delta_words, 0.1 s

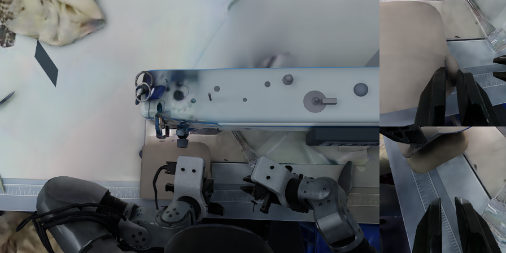R 31 822 7, -76 64 12, 39 29 87, 13. L -48 799 13, 28 85 45, 96 -24 -15, 10. Camera 861, -10 98 15, 99 10 0

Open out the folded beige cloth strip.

R left 4 down 3 tipright 1 close 1 L right 5 up 10 away 5 tipaway 2 cw 1 tipright 3 close 10
